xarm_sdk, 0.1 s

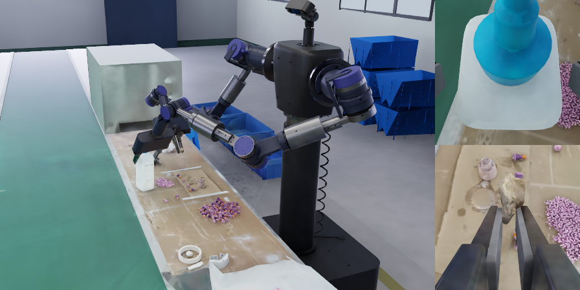R 412 -250 127, -8 70 -71, 99 10 -1, 9. L 584 -171 141, 18 -59 -79, -96 -28 -1, 87. Camera 944 1675 877, -32 -88 -34, -94 35 0
right.set_servo_cartesian([412.0, -249.6, 126.6, -179.4, -44.7, 95.6])
right.set_gripper_position(83)
left.set_servo_cartesian([584.1, -171.2, 140.7, -179.6, -38.1, -74.2])
left.set_gripper_position(822)

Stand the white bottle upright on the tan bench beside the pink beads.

right.set_servo_cartesian([412.0, -249.6, 126.6, -179.5, -44.7, 95.6])
right.set_gripper_position(55)
left.set_servo_cartesian([581.9, -164.1, 150.2, -179.7, -38.1, -74.1])
left.set_gripper_position(834)
